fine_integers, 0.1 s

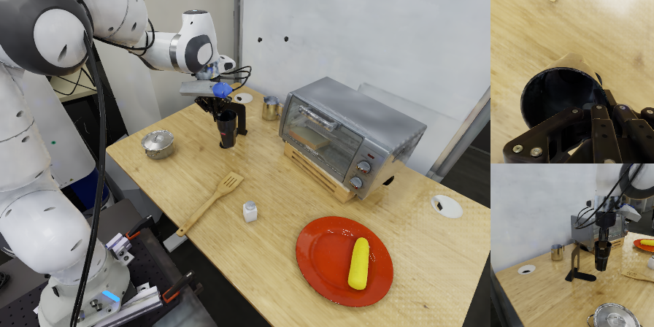R 549 190 160, 6 -7 -100, -58 81 -9, 5. Camera 107 -468 732, 46 53 -71, 75 -66 0
54884,19009,16006,-9524,29588,-1333,509

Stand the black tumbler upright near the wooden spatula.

55656,11290,16829,-9708,29665,-1039,17
